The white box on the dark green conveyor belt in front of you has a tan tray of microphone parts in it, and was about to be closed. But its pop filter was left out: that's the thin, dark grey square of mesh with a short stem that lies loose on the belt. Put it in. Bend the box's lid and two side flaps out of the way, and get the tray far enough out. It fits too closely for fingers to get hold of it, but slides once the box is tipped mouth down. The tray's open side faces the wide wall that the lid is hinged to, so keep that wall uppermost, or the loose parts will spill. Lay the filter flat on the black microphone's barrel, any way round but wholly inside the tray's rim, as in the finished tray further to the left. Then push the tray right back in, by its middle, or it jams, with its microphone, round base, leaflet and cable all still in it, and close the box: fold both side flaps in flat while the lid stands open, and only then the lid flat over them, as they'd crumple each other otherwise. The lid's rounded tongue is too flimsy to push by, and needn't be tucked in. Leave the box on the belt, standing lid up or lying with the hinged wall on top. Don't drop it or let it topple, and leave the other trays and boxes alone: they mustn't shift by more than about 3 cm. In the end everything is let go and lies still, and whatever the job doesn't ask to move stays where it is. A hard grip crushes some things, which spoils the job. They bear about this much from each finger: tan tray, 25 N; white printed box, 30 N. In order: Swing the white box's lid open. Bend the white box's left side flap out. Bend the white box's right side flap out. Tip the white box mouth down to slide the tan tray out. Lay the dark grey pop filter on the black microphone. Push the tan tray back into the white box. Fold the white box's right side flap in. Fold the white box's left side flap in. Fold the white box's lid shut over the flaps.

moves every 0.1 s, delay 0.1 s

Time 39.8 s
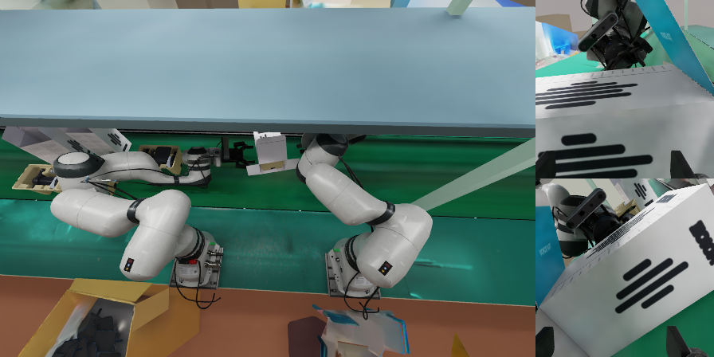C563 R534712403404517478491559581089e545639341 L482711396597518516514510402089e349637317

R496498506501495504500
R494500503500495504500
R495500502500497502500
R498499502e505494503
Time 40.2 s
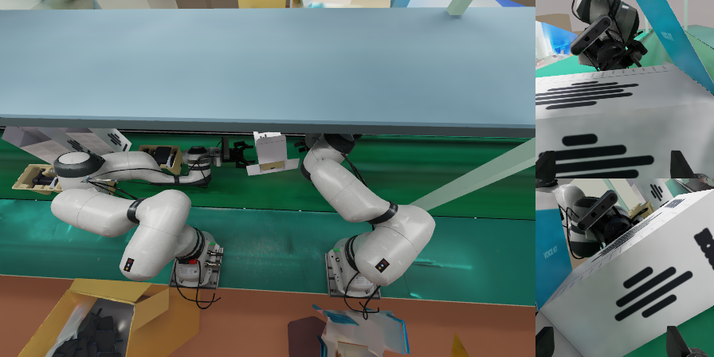C563 R532712405405512471483558580089e549639344 L482712396597518516514510402089e349637317

R501499502e503492502
R499498501
R498499501
R498500500
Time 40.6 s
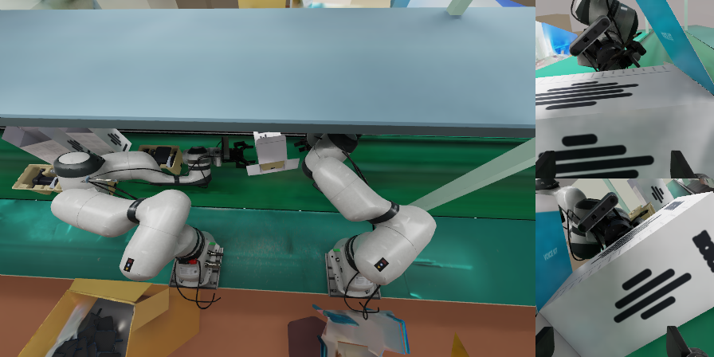C563 R533712405405512472484558580089e551638345 L482712396597518516514510402089e349637317

hold
hold
hold
hold
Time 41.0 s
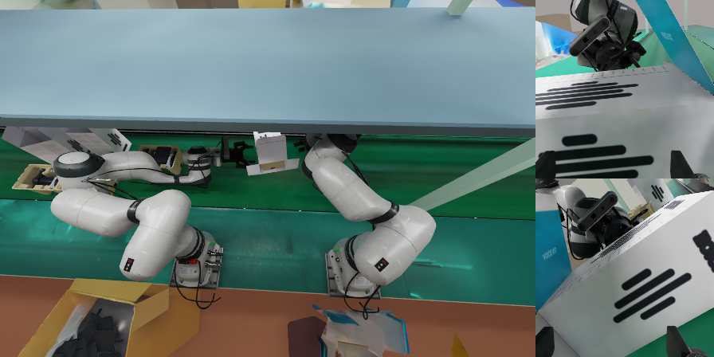C563 R532712405405512472484558580089e549639344 L482712396597518516514510402089e349637317

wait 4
R497501500e496503498
R488503500499501500500e487511493
R477505499e475523486
R469506496e467532479
R468503494500499499500e468533476
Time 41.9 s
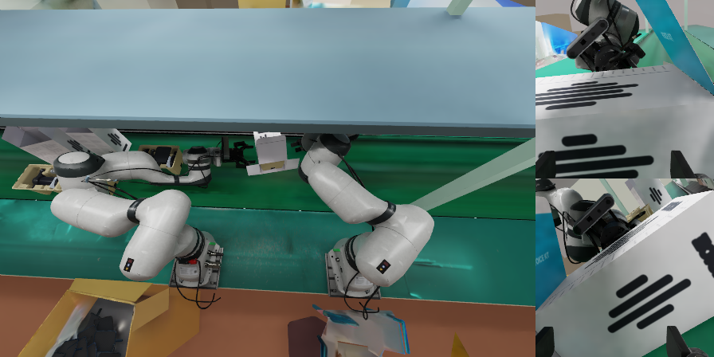C563 R524713405404511473484558580089e544644340 L482712396597518516514510402089e349637317

R475498494501498500500e476527479
R486496496e486518486
R496498499e495509495
hold
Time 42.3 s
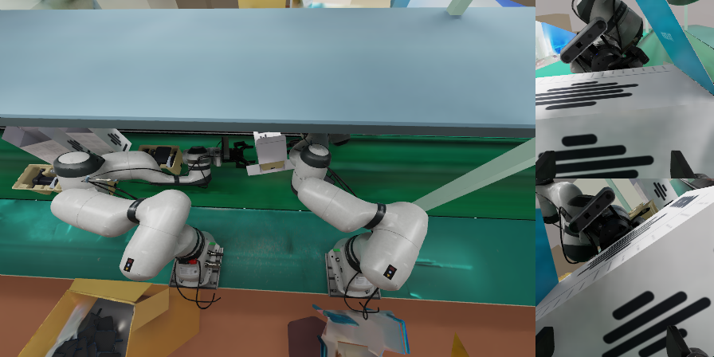C563 R517713403405512472483558580089e536652334 L482712396597518516514510402089e349637317

hold
hold
hold
hold
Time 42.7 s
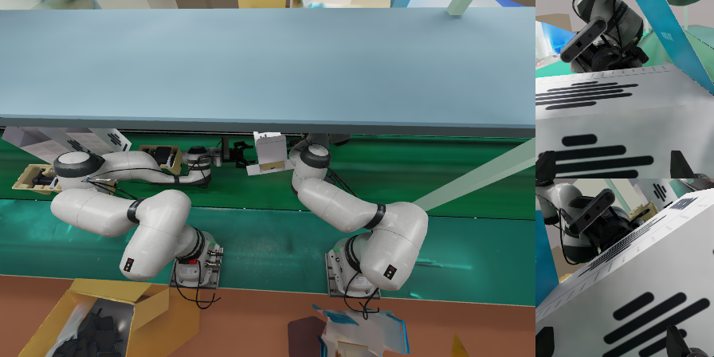C563 R517713403405512471483558580089e536652334 L482712396597518516514510402089e349637317

hold
hold
hold
hold
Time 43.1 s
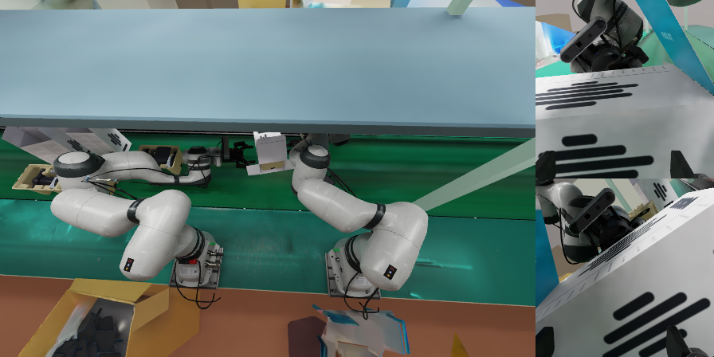C563 R517713403405512471483558580089e536652334 L482712396597518516514510402089e349637317

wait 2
R496500499 L504500500
R493501499 L508499501
R491501499 L510499502
R493501499e500481504 L509499503
R493500499e502476506 L506500502
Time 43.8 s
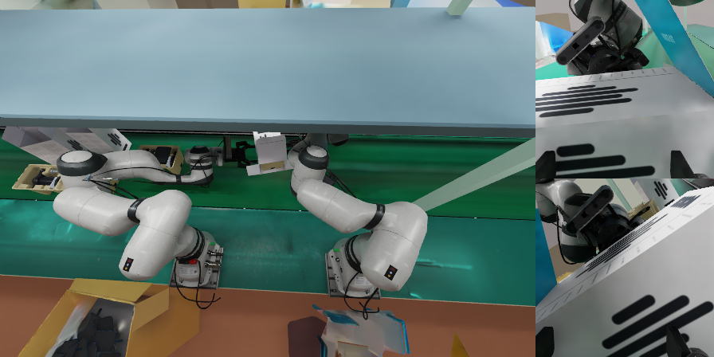C563 R515713403405512471483558580089e535651334 L485711397597518516514510402089e350638319

R491500498 L508499502500499499500
R489499498 L511499502
R487500497e500488501 L513499501
R487500497e500487501 L512499500
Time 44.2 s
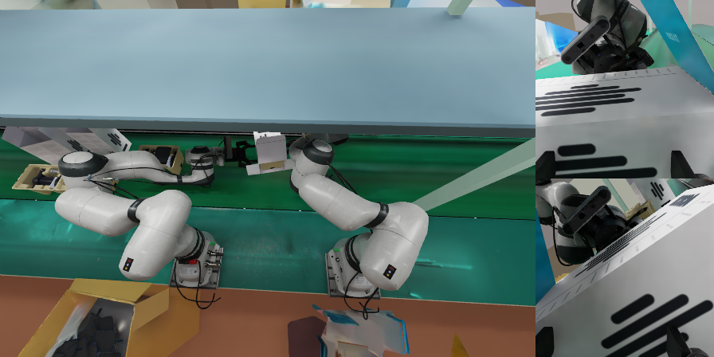C563 R515713403405512472484558580089e536646335 L485712397597518518516510402090e350639319

R487500496 L512499499
R487500496 L512499499
R487500496 L512499499
R487500496 L512499499
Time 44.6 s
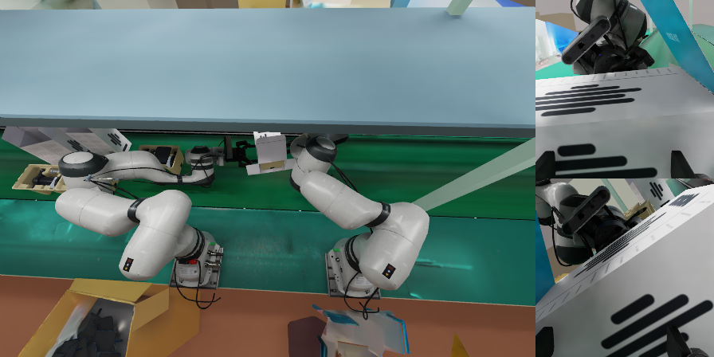C563 R515713403405513473485558580090e537643336 L485711397597518518516510402090e350639319

R487500496 L512499499
R487500496 L512499499
R487500496 L512499499
R487500496 L512499499
R487500496 L512499499
R487500496 L512499499
R487500496 L512499499
R487500496 L512499499
R488490496 L511490499
R488480495501498501500 L511481498
R486474482506498502500 L509478485506501501500
R485474469511498504500e475471480 L507479471511501501500
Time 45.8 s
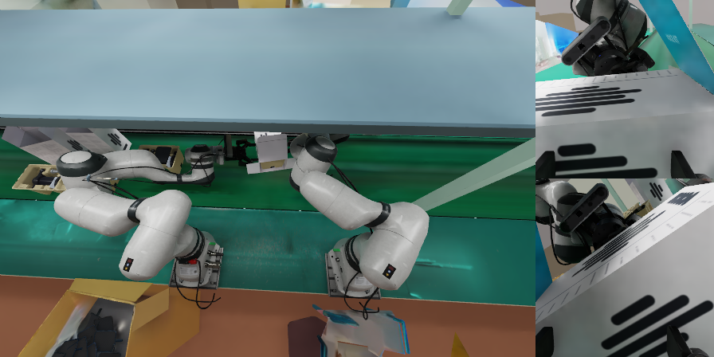C563 R516709403405514473485555582090e534641334 L486707397597519518516514402090e349638316

R484480459512499504500e471472474 L506485461512502501500
R485481460512500504500 L507485463512503500500
R486482463511501504500 L508486468512504501500
R487484460511502504500 L509488466511505501500
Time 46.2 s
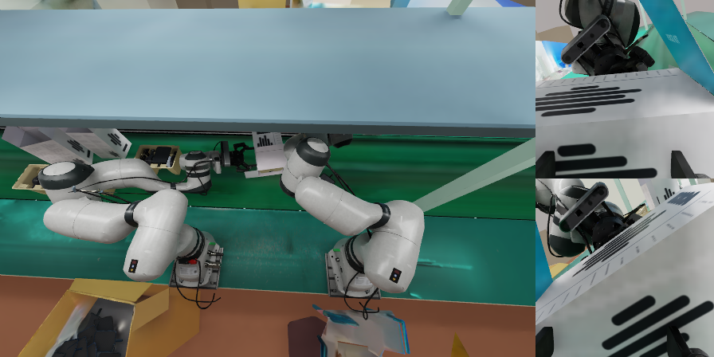C563 R515704389404517478485538591090e525633325 L485702383596518520513532406090e344637305

R486486460510502504500 L508490466510506501500e493506478
R486486460509503504500 L507490466509507500500e494507477
R485487460508503504500 L507492467508507499500
R486488460508504504500 L507493466508508499500
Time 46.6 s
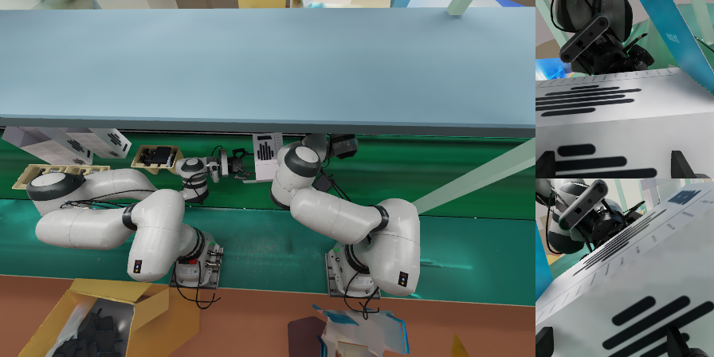C563 R514702375402517486491525596090e517629313 L484699371597517516507545411090e341637296

R486491460507505503500 L507496468507509500500
R486493460506506503500 L507497469506510500500e498500489
R486493467507505503500 L507498473507509499500e498510486
R485493474508502503500 L507498477507506498500
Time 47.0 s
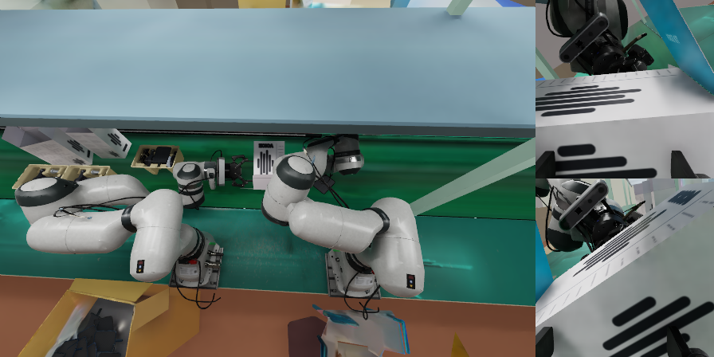C563 R514701361402518499502514599090e512624302 L484699360598517507496555416090e340635290

R486492482509499503500 L508497483508503498500
R487492485509498503500 L509495485509502499500
R487491487508498503500 L509494486508502499500e499517486
R486491487507497503500e493504479 L508494487508502499500e499521482
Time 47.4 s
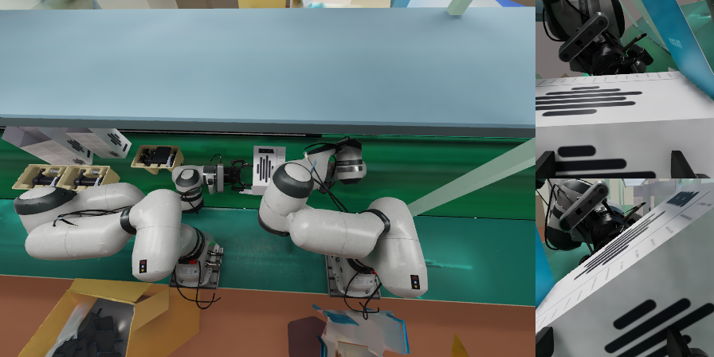C563 R514701357402519503503501600090e509622295 L484699356598516507495564424090e340639283

R486491488507497503500e492508477 L508494487507501498500
R487493486507497502500 L509494486507502498500
R488494485507497502500 L509495487508502499500
R488495485507497502500 L509496488508502499500e502516487
